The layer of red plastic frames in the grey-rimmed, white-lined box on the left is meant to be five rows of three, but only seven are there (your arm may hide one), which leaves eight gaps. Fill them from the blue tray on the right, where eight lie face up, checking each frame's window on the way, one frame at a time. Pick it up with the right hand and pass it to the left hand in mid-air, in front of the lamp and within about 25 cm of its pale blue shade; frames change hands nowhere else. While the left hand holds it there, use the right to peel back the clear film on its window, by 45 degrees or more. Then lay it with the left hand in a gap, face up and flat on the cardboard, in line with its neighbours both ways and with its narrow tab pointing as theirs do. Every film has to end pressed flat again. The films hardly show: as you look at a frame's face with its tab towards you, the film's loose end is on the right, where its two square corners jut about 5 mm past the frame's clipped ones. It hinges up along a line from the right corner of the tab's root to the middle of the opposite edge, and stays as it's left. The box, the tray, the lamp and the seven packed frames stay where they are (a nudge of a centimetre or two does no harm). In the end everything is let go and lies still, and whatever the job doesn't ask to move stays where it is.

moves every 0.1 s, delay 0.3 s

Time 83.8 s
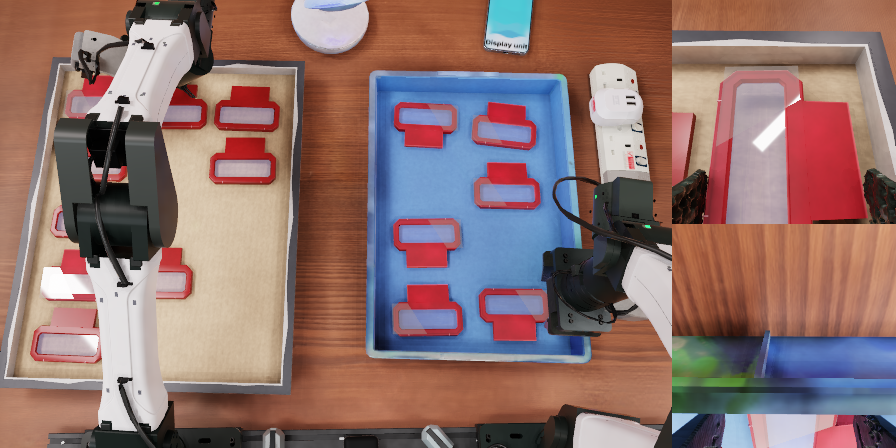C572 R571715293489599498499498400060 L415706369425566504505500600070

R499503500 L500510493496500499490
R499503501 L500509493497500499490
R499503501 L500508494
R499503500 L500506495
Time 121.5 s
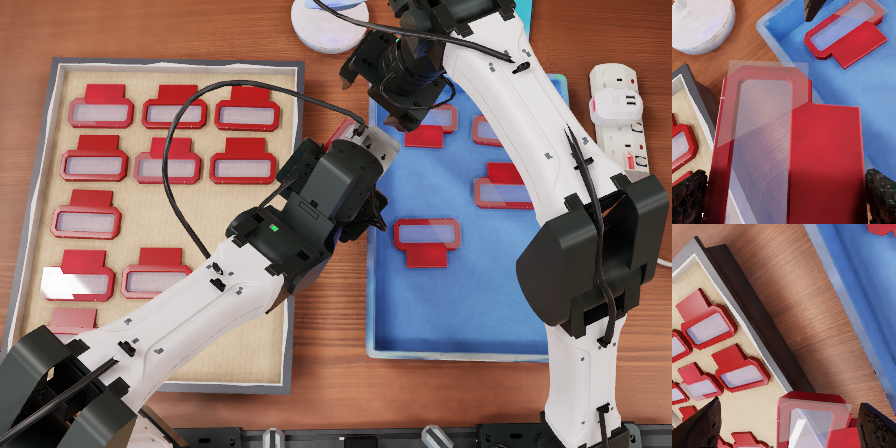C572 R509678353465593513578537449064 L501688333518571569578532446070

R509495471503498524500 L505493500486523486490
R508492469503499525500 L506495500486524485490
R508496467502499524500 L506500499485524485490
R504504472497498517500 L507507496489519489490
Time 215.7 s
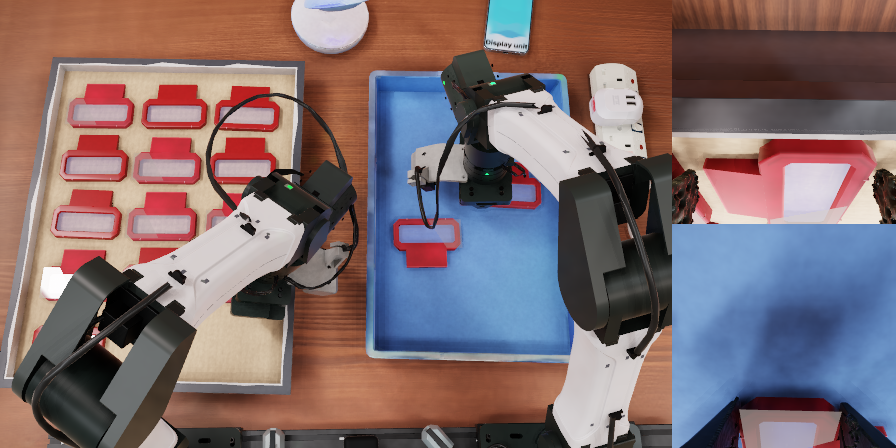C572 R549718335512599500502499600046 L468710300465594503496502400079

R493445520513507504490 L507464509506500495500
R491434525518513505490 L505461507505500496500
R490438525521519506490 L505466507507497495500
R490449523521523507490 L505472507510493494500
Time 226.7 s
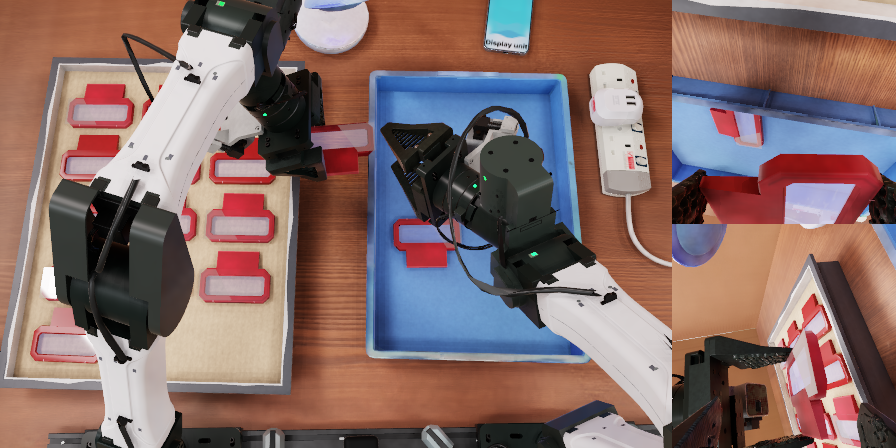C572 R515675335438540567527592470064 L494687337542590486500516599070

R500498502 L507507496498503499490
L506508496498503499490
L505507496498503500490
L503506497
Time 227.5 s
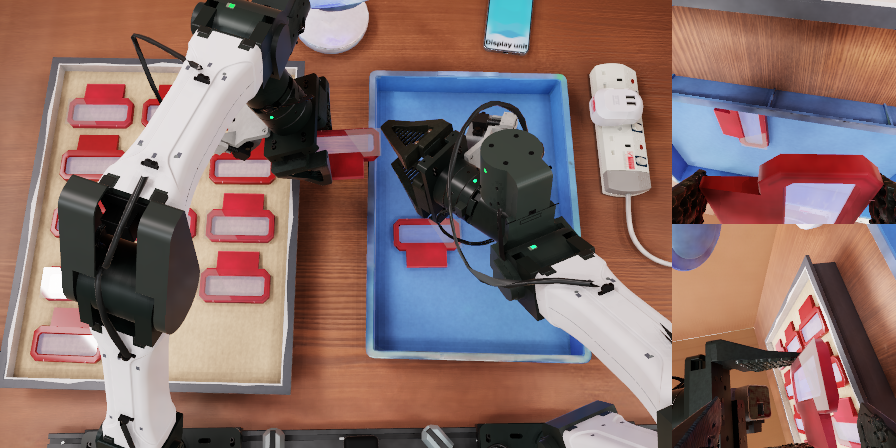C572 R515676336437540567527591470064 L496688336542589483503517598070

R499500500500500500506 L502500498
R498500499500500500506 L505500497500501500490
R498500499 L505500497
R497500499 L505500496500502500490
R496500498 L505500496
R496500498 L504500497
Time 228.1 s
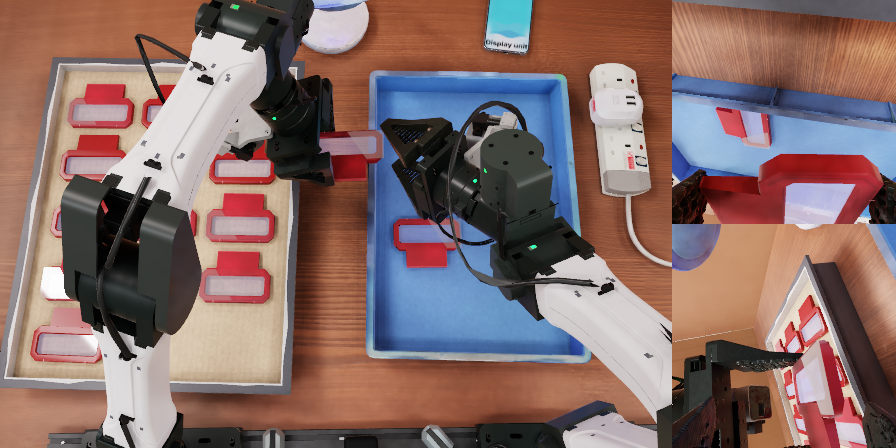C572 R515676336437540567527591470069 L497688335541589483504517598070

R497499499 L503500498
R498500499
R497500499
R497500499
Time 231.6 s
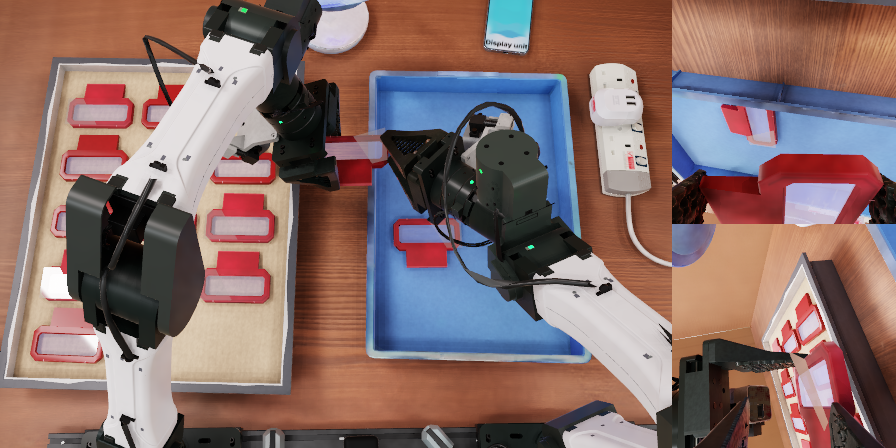C572 R515676336437541566528591470037 L499688334542589481505518598070

R495501496
R490501494
R492502494499500500491
R495501495499501500491
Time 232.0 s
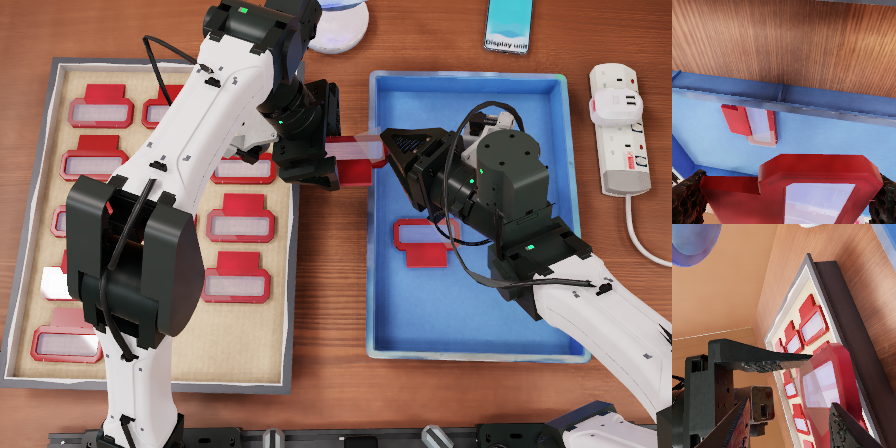C572 R514675336437540567528591471037 L499688334542589481506518598070

R500498493499501500484
R503495491499501500488
R504494489499501500486
R504496490499501500491
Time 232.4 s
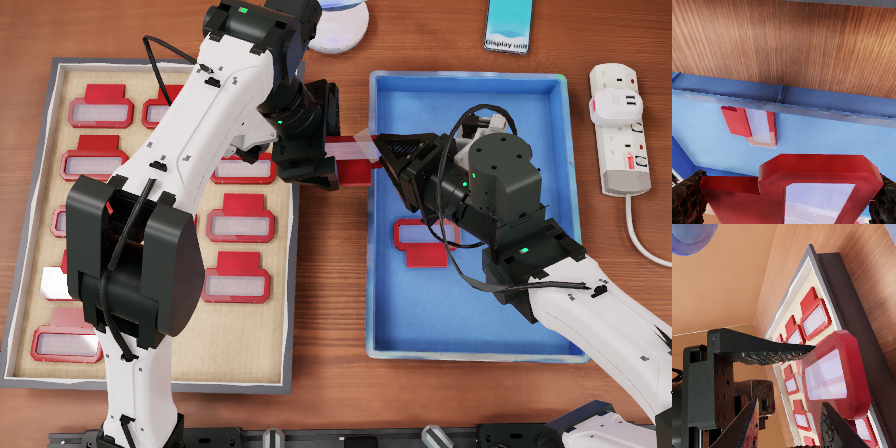C572 R512675335436540566528592471026 L499688334541589481506518598070

R500502491497504498495
R497507491494508496500
R490508490492515493500
R487502493492521492500
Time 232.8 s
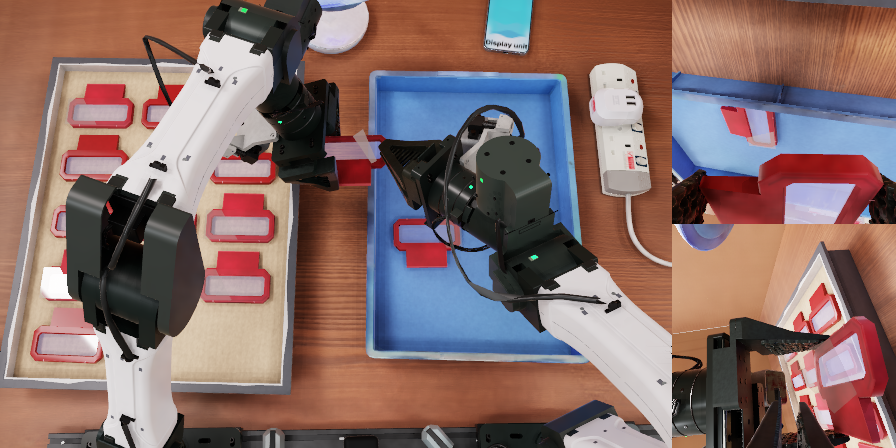C572 R513671333436539566527592472007 L499688334541589481506518598070

R493495500497520495500
R504493508497523495500
R511500509494526492500
R506502513495522494500
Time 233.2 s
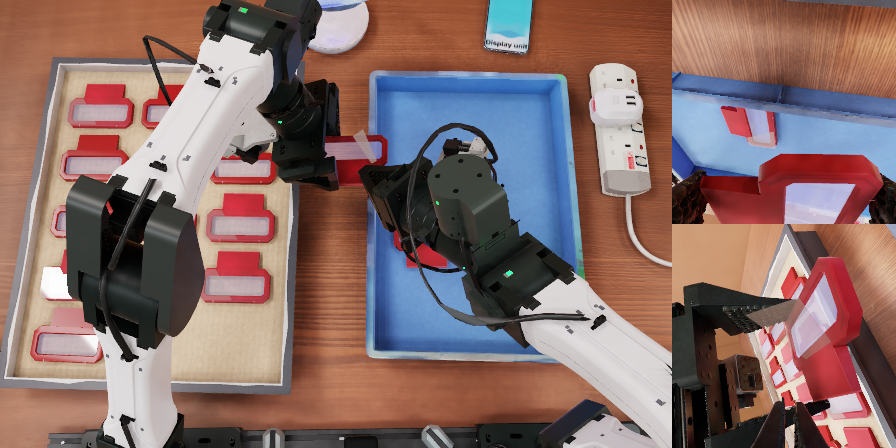C572 R506674327444550566532587461005 L499688334541589481506518598070

R503506518498517496500
R506512515498512496500
R504513511498508496500
R501510510499505497500
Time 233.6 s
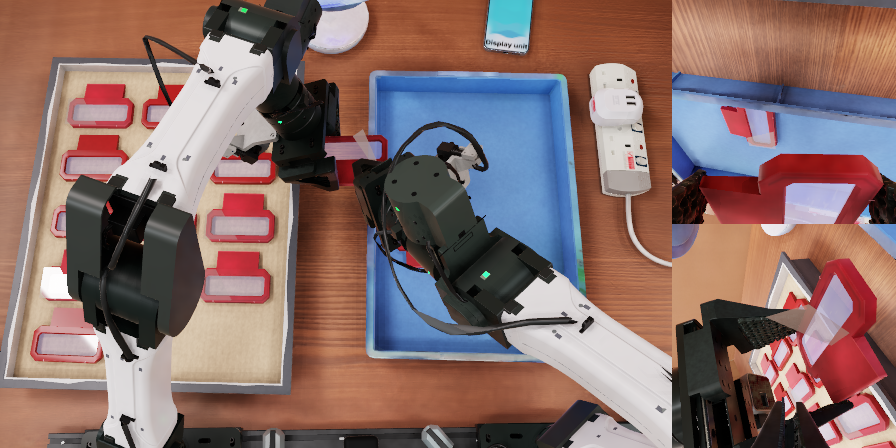C572 R506672328459555572528583452005 L499688334541589481506518598070

R499510510499504497500
R499510510499503498500
R499509511500503498500
R499509510500503498500
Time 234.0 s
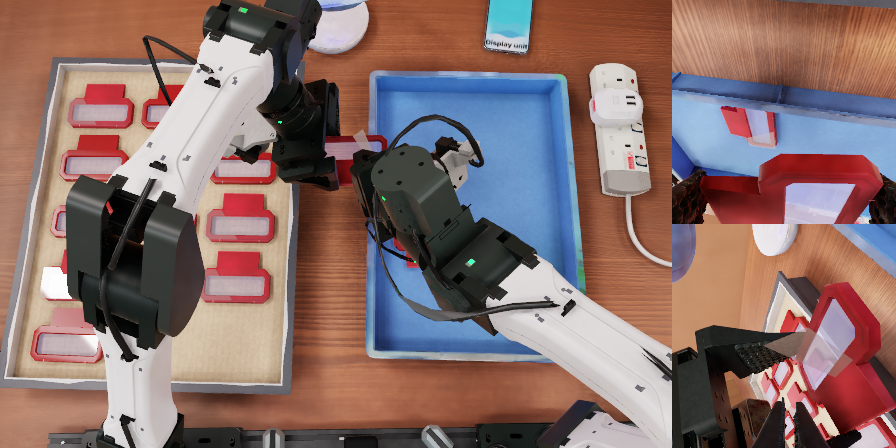C572 R506674331464557574527582450005 L498688334541589481506518598070

R500509508499503498500
R501509507499503497500
R502507506499503498500
R503506505500503498500
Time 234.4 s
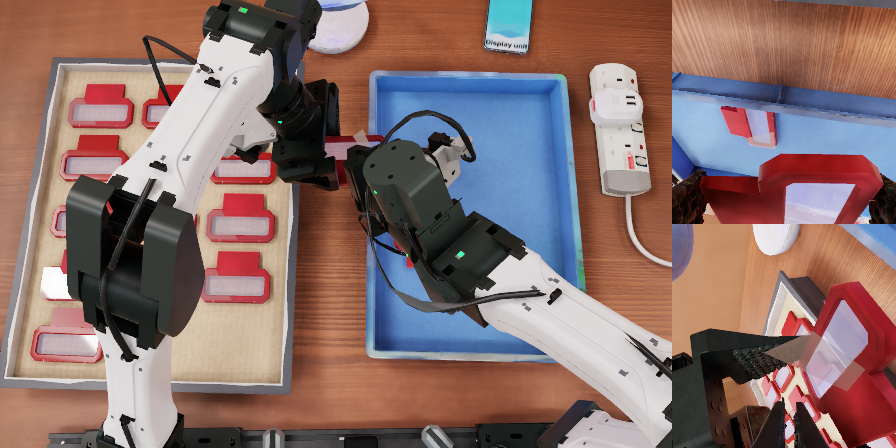C572 R504675333464557574527582450005 L498688334541589481506518598070

R503507504499503498500
R504507504499503498500
R504507504499503498500
R504506503499502498500
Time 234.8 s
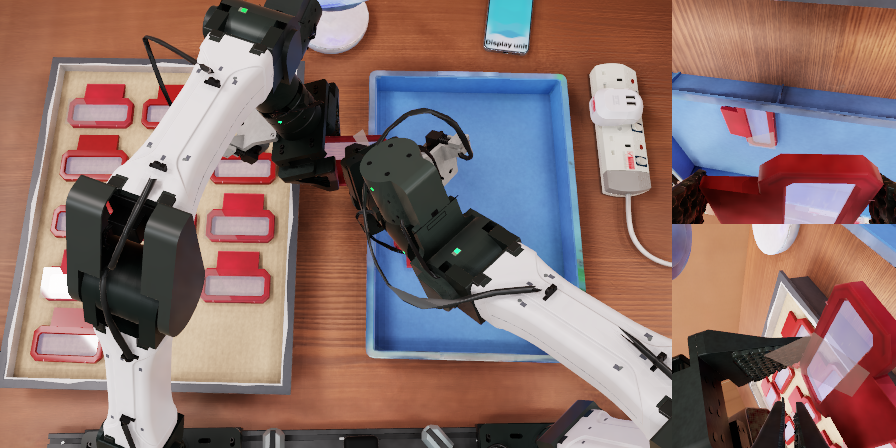C572 R504675334464557574527582450005 L498688334541589481506518598070

R503504503
R503502502
R502501501
R502500501
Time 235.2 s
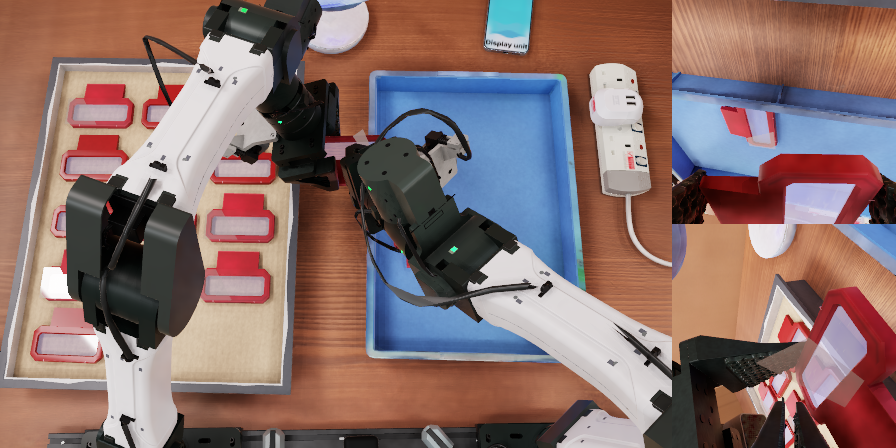C572 R504676334466558574527582449005 L498688334541589481506518598070

hold
hold
hold
hold
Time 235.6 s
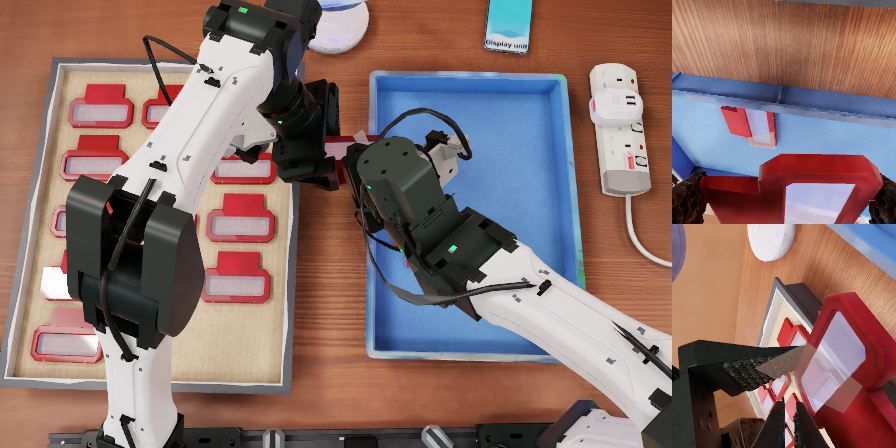C572 R505676335467558574527581449005 L498688334541589481506518598070

hold
R504500503500501500529
R509500506500503500529
R516500511500505500514
R522501514500507500500
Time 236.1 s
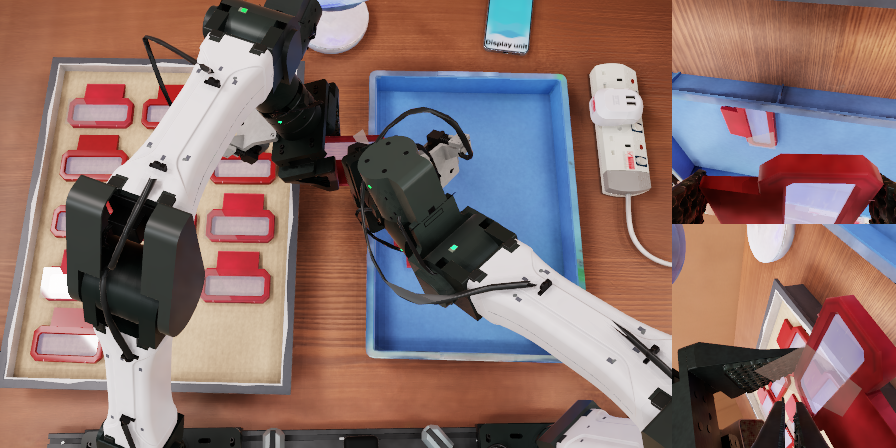C572 R505677335467558574527581449013 L498688334541589481506518598070

R519500512500506500500
R514500508500504499500
R505501503
R502500501
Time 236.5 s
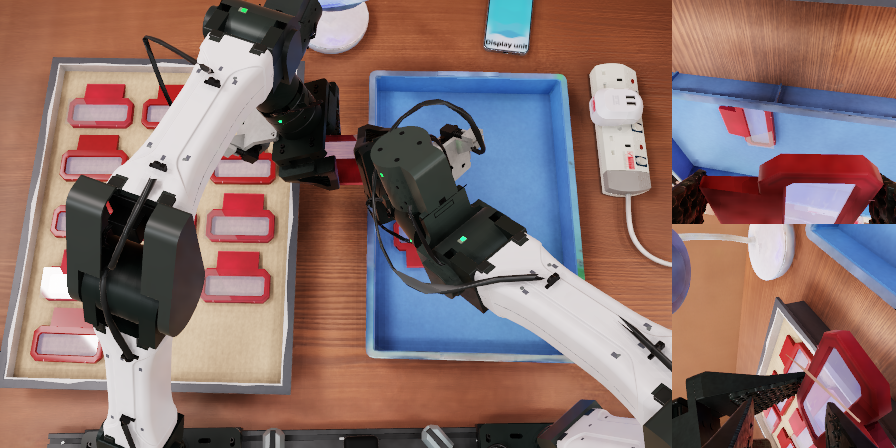C572 R510676338471558576524581447033 L499688334541589482506517598070

R505500504501502500536
R509500506501503500536
R515502508500504499518
R519506507499505499500
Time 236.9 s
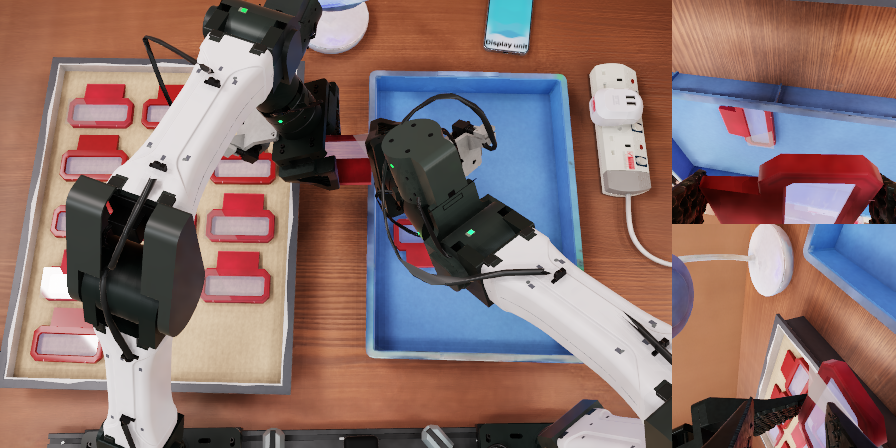C572 R512676340473558577523581447052 L499688334541589482506517598070

R517504504499504499500
R514504500499503499500
R512497490499502499496
R513490481
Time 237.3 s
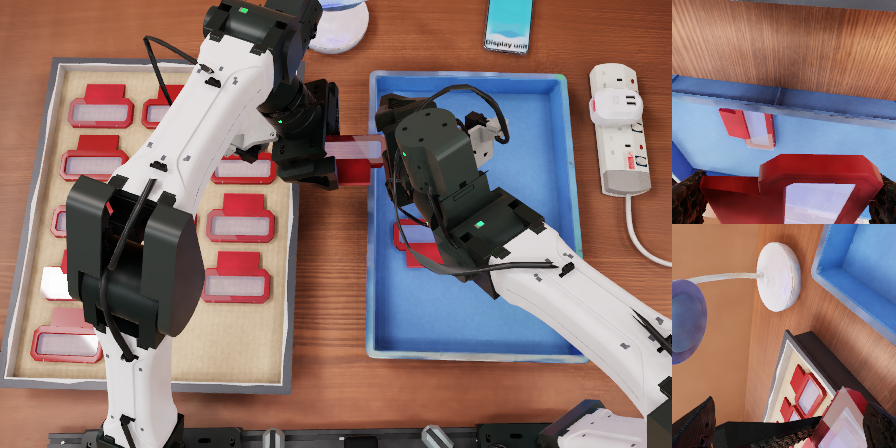C572 R517675343476557579519582446069 L498689334540590482506517598070

R513482477501500500492
R512479476502500501494
R509490481
R505500486
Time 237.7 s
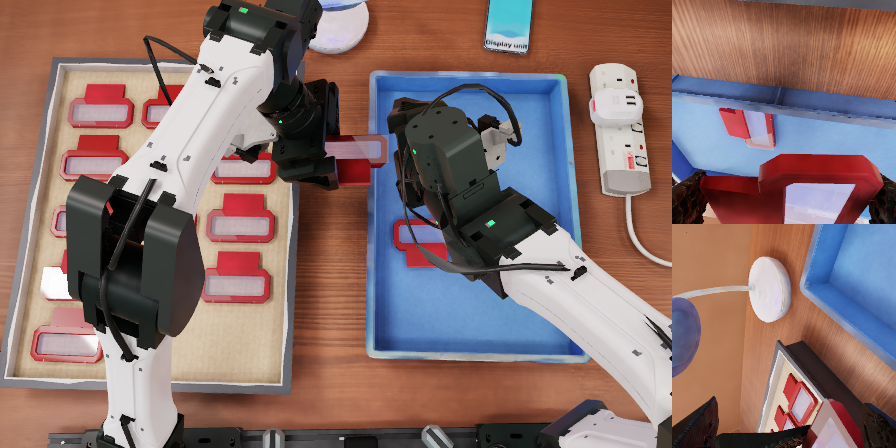C572 R520674341479559578520580444065 L498689334541590482506517598070

R502506489
R502508490
R502506491
R501506491
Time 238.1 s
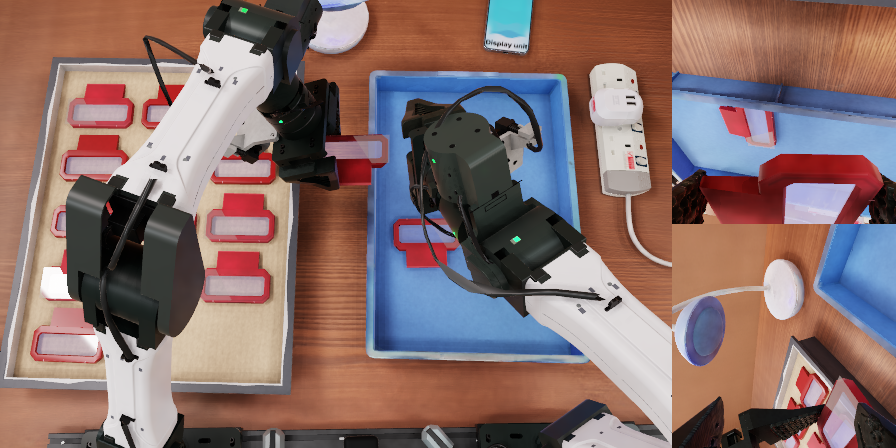C572 R523668338479557579518582446061 L499688334541589482506517598070

R501506491
R501504494
R500501496
R499500497
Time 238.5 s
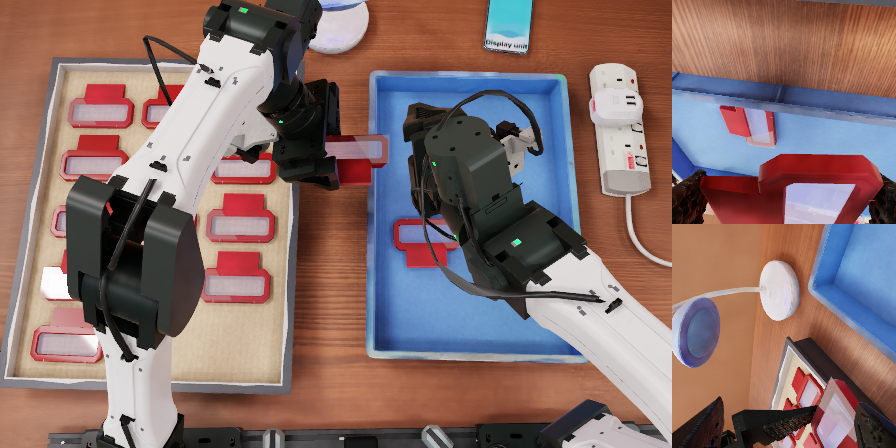C572 R523669337479558579519581445061 L499688334541589482506517598070

R498500498
R499501499
hold
hold
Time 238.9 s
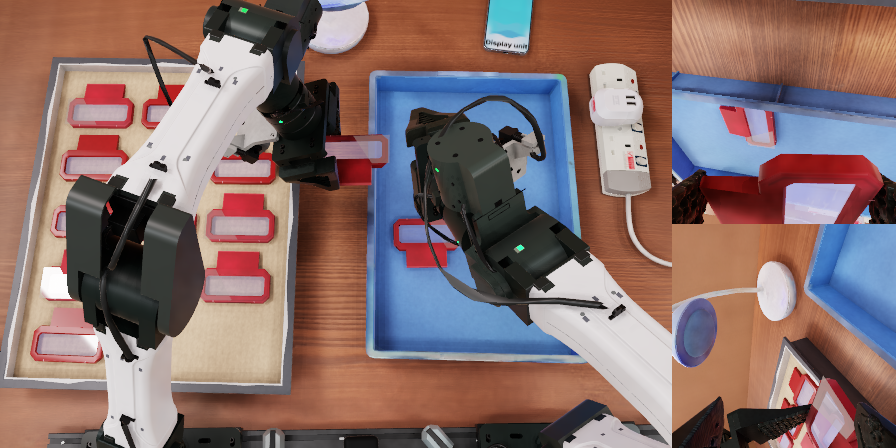C572 R524670336479558579519581445061 L499688334541589482506517598070

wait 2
R501502499496500500500 L499500500501504500490
R502504498492500501500 L499500500503507501490
R504506497486501502500 L498500500508514501490
R503503499482502505500 L497500501511520502490
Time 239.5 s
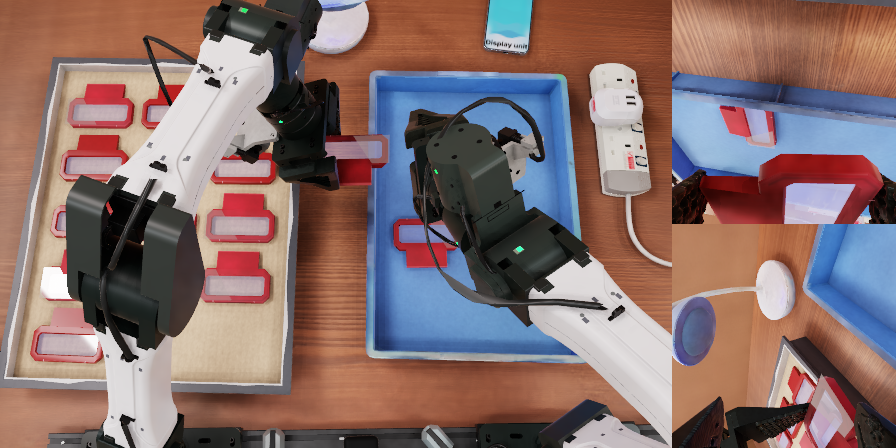C572 R524671335480559578519581444061 L499688334541589481506518598070

R506508500480504506500 L494500499513524503490
R508516498478504507500 L493501497514527504490
R511523495478504507500 L491502495513528505490
R512525493478504506500 L489504492512528506490
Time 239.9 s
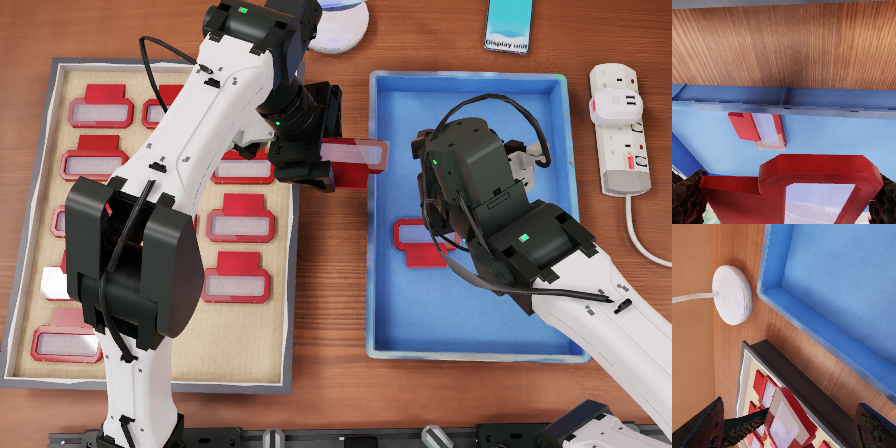C572 R527676331483573566521568430061 L498688333539590481518513598070

R506516497485503506500 L490507493508521506490
R506516497485503506500 L488508492508521506490
R510520495482504505500 L486509490508523506490
R509517498485503504500 L488508491506519505490
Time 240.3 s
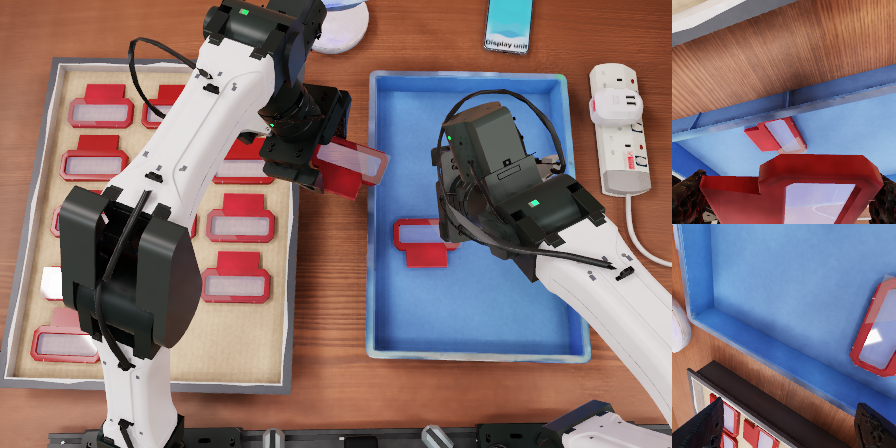C572 R534685326486588546515548413061 L497686332535592484541501591070

R507517499485503503500 L487507491507521506490
R508516498482504503500 L485507489508523506490
R509517498479505501500 L482507486509527507490
R507516500478506501500 L480506485509529507490
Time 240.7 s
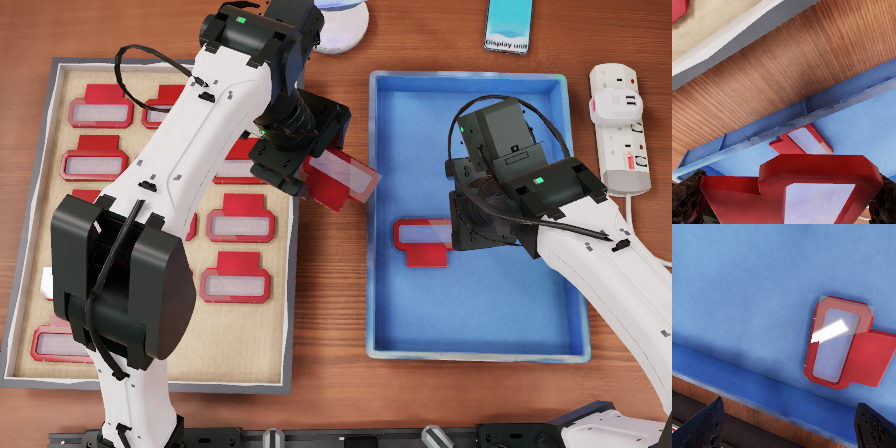C572 R538692321487595529511530405061 L494686330530594484557496582070

R503515504483505502500 L478507484509530507490
R501518507487505502500 L477508484508530507490
R499520506493504503500 L475508483508530507490
R498520506496503503500 L474508483508531507490
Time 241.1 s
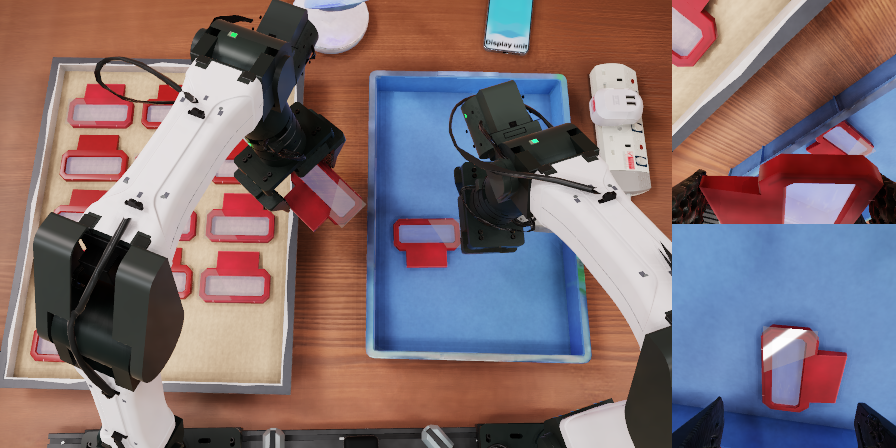C572 R543699318491600504506504400061 L489686324523596485577492563070

R498514505498503503500 L472507482507531507490
R500513501496503502500 L471507482507531508490
R501510500496502502500 L469508482506531508490
R501509500497502502500 L467508482506530508490
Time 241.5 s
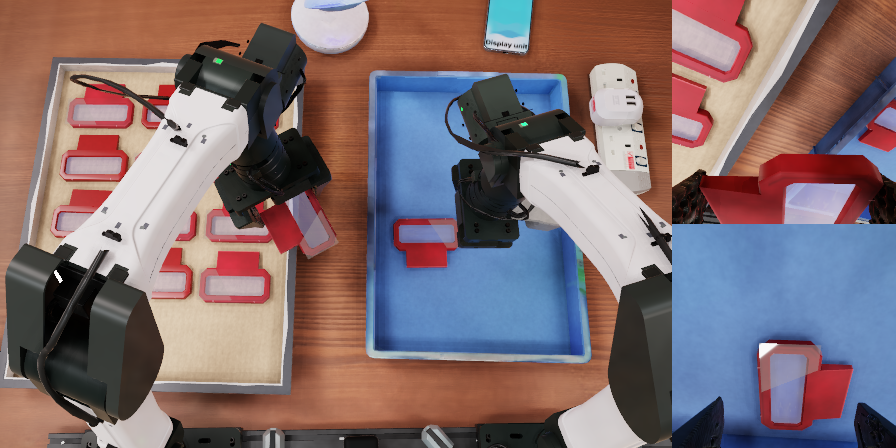C572 R542704319491600500505500400061 L484686317517598486590491542070

R501508500497502502500 L466508482505530508490
R501508500497502502500 L467508481505530508490
R500506500498502502500 L467508481504531508490
R499503500 L467508481503531509490
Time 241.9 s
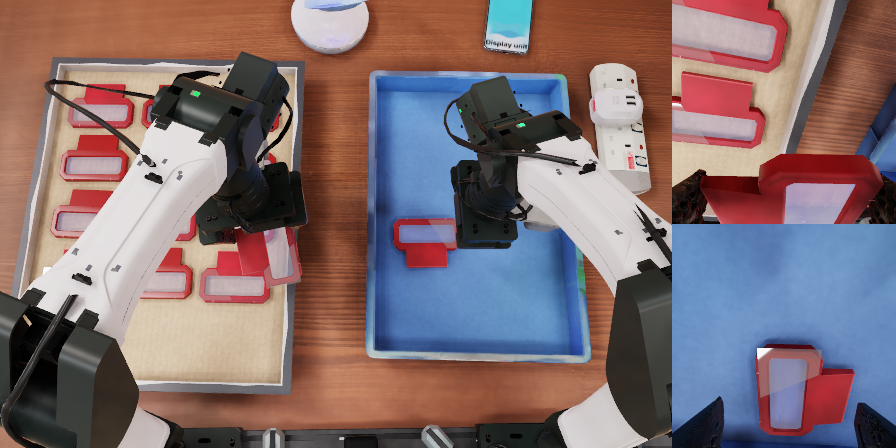C572 R543705319491600499504499400061 L475686308509599489599492510070

L467507482502531509490
L467507481501531509490
L468508481501531510490
L469509481500531510490
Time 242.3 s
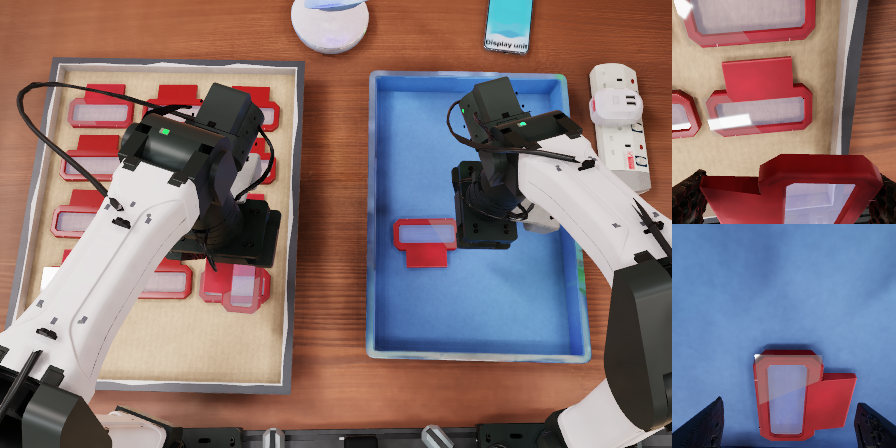C572 R542706318489599497503498400061 L468686302503600492599496485070

L470510482499531510490
L470511483498530510490
L472512483497530510490
L474513484496530510490
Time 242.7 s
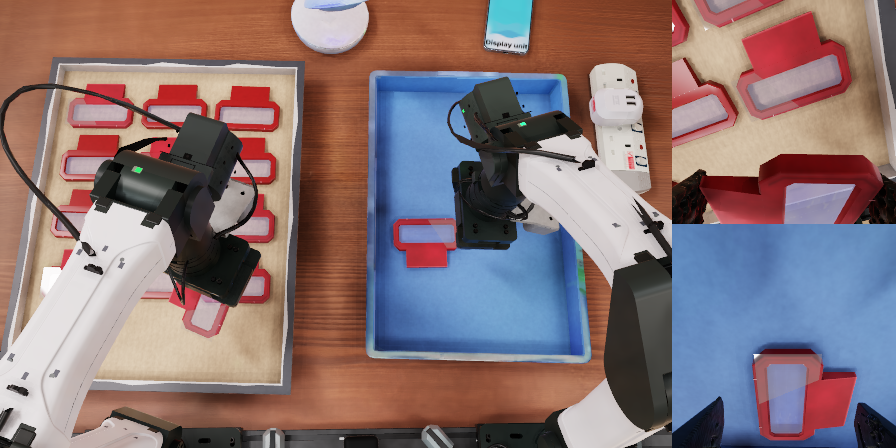C572 R542706318489599497503497400061 L460686295496600496589502454070

L475515486496531511490
L476517487496531511490
L477517487495530511490
L479517490495530511490
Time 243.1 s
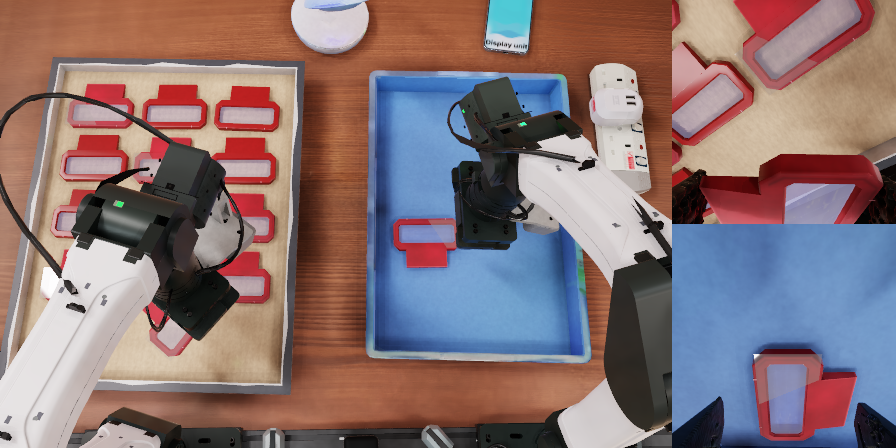C572 R542706318489599497503497400061 L454688289490599497574506433070

L481517492495530511490
L482517492494530511490
L483515493493530511490
L485513494493530511490
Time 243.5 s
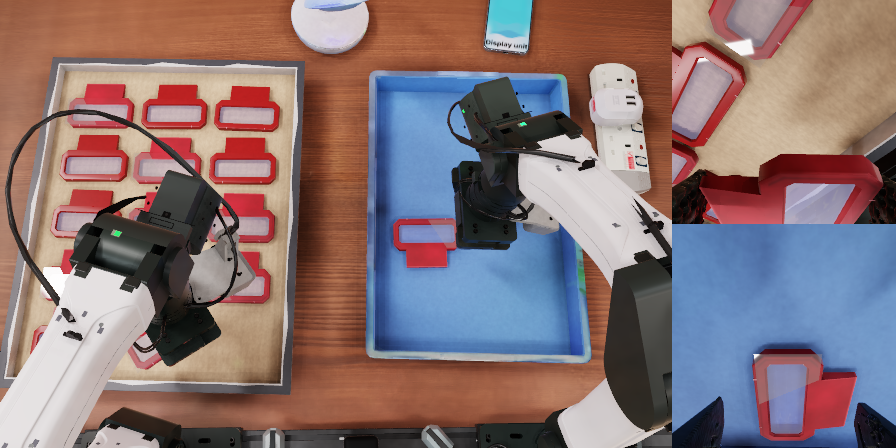C572 R542706318489599497503497400061 L449692284483599498552508415070

L487512496493530511490
L488511496492530511490
L490512497493524510490
L491513499494518508490
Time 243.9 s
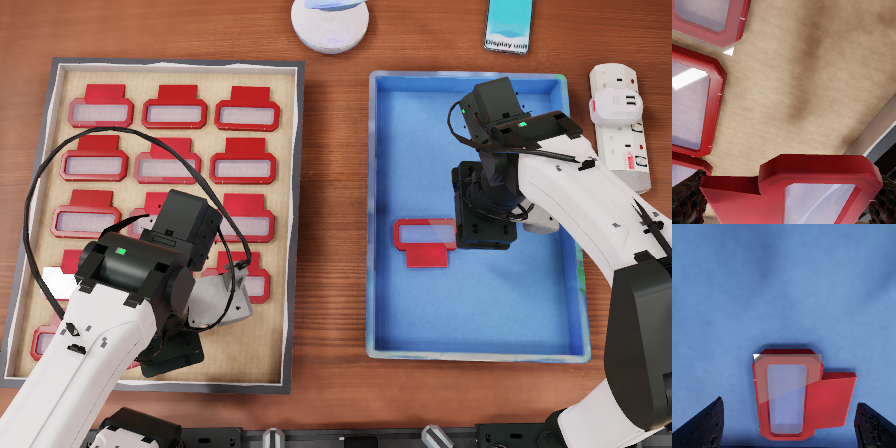C572 R542706318489599497503497400061 L445696282476597500526506404070

L492514499495513507490
L493512499496510507490
L494513498496507506490
L494513498497505506490
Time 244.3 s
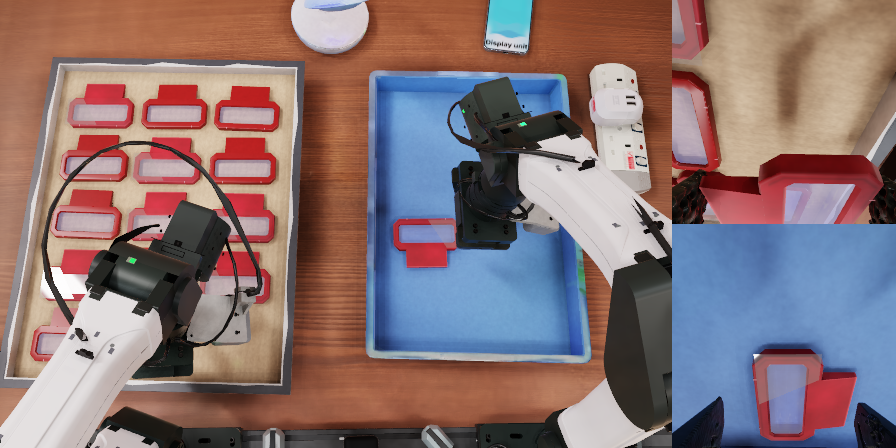C572 R542706318489599497503497400061 L444698281472596502505503400070

L494515498496503505490
L494513497496502505490
L494510497496502505490
L494508497496502505490
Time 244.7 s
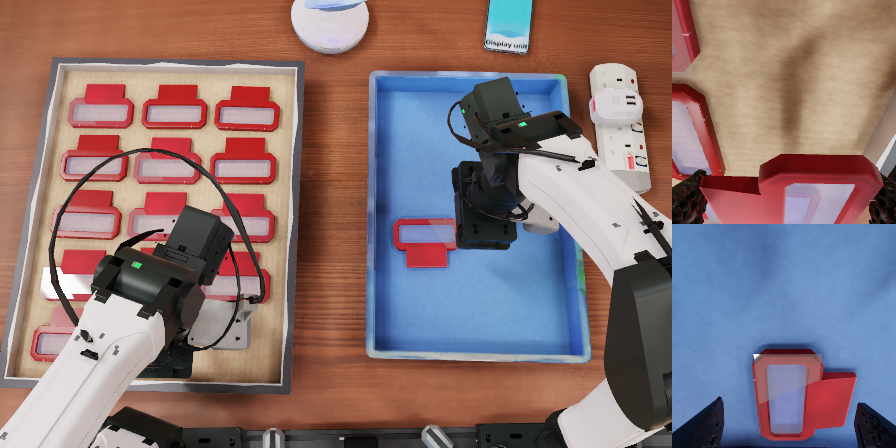C572 R542706318489599497503497400061 L444700281471596503500503400070

L494508498497502505490
L494508498497502505490
L494507498496502505490
L495505498497502504490
L497503499499501503490
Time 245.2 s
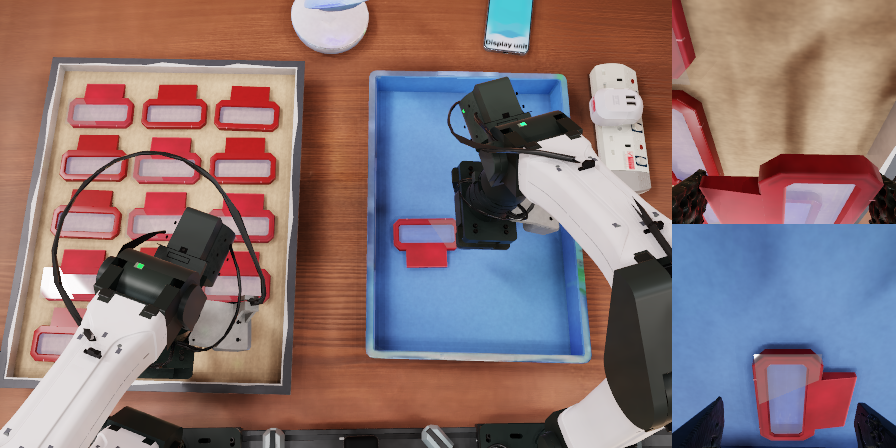C572 R542706318489599497503497400061 L443702281471596503499503400070

L498501500
hold
hold
hold
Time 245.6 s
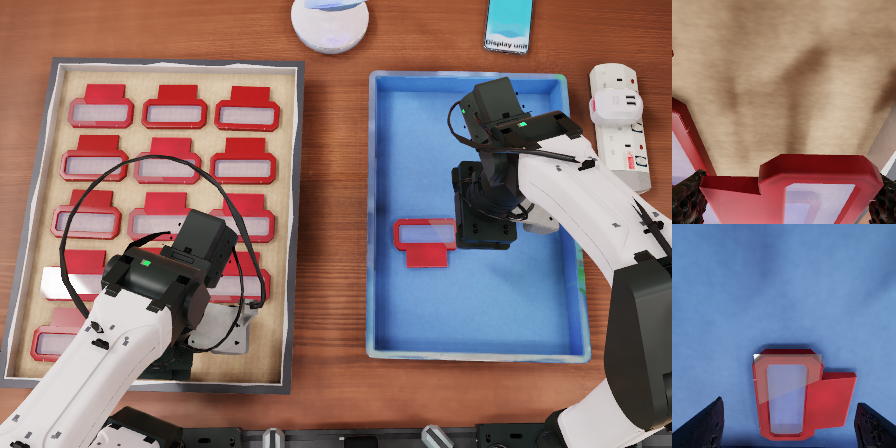C572 R542706318489599497503497400061 L442703280467594501497500400070

hold
R499506500 L500503500
R497511500 L500506501
R497517499 L499510500
R497517498 L499510500
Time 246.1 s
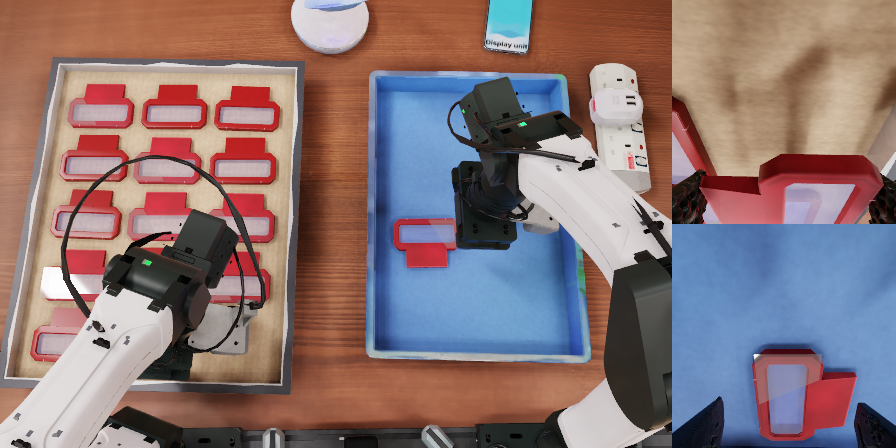C572 R542707319489599497503498400061 L442703281466594501497500400070

R496516497499500499500 L499509499
R496513497 L499507499
R496510497 L498506499
R496507497 L498505499
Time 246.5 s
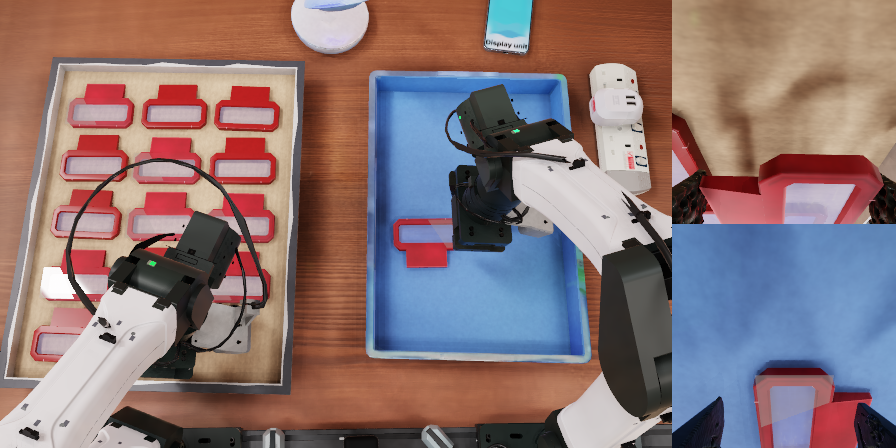C572 R542712319489599498502498400061 L442706281467594502497501400070

R496506498 L499504499
R496507498 L499504499
R496509498 L499505499
R496508497 L499505498
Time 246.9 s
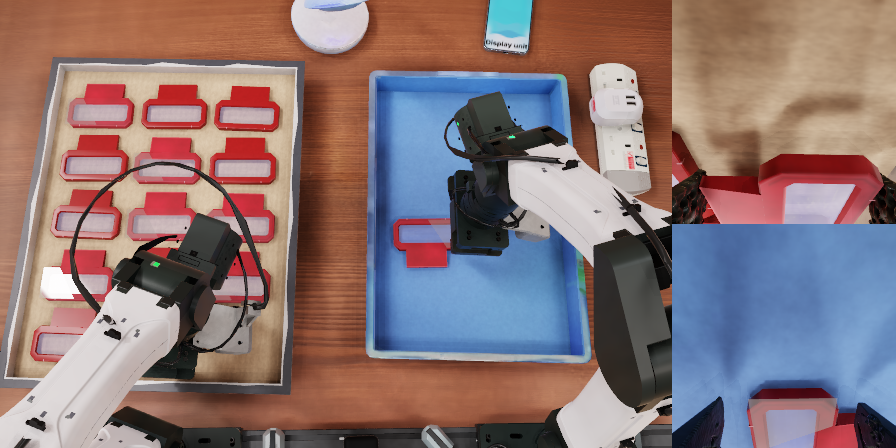C572 R542715319489599497501498400061 L442708281467594502497501400070

R496504497 L498503498
R496502497 L499501499
R496502497
R496502497
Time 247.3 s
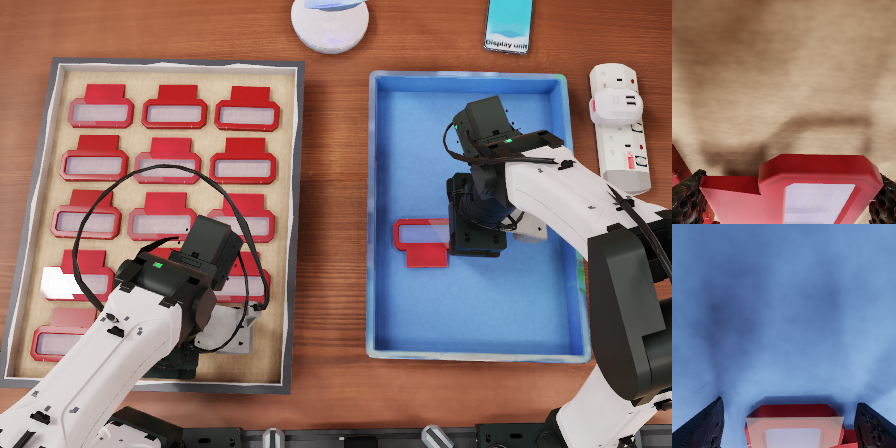C572 R542717319489599498501498400061 L442710281467594501497500400070

R496502497
R496502497
R496502498
R496502497
R496502497
R496502497
R496502497
R496502497
R496502498
R496502497499499500470 L500500500500500499514
R496502497499499500470 L500500500500500499509
R496502496499499500486 L500500500500500499506
R497502496499499500487
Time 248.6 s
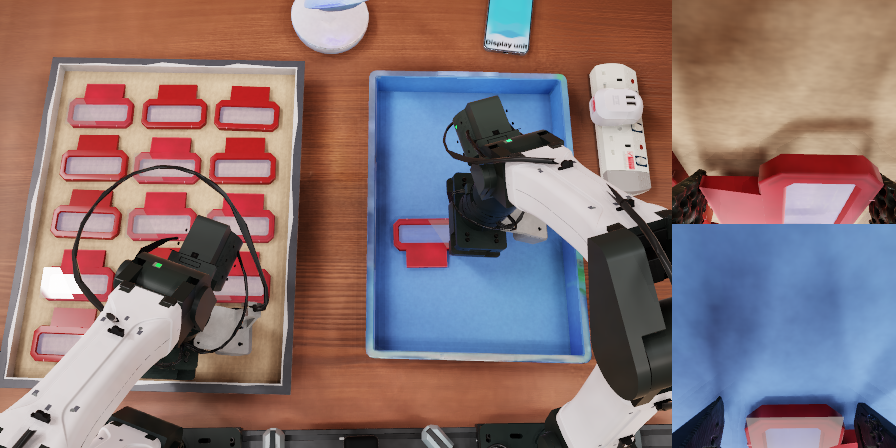C572 R542717319489599498501498400053 L442710281467594501497500400071

R497501496499499500487
R498502496
R499502497
R497491504503500501490 L503493504505499498500
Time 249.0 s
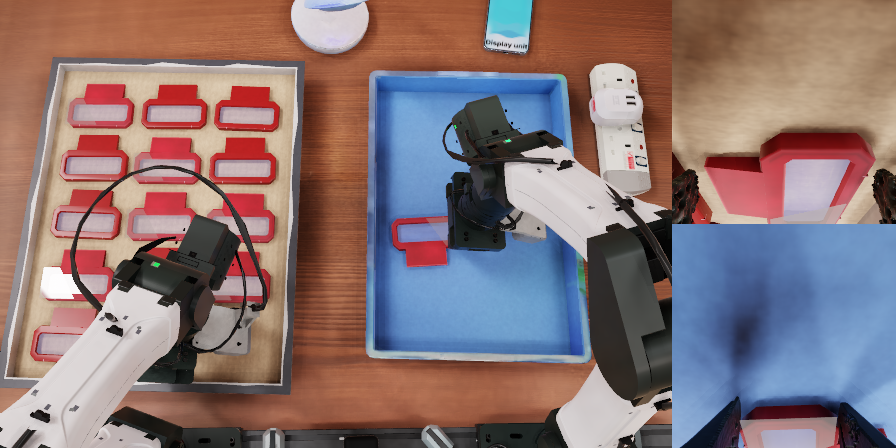C572 R542717319489599498500498400045 L442710281467594501497500400079

R496481511507500502490 L504485509509500496500
R496471513508500502490 L504479509509499496500
R497461514508500502490 L504476508507500497500
R497445517511501503490 L503470508504500498500
